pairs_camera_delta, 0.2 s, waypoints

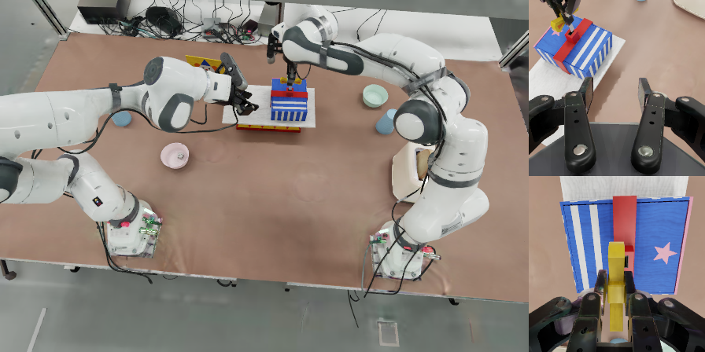R 102 -373 1156, -1 43 90, 6 -90 43, 16. L -41 -239 959, 62 0 79, 44 83 -35, 45. Camera 1190, 2 -40 -92

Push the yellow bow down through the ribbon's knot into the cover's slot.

R: position x=+1 y=-3 z=+8 rotation rx=+0.5 ry=+0.3 rz=-0.9 grip=-15 | L: grip=-1
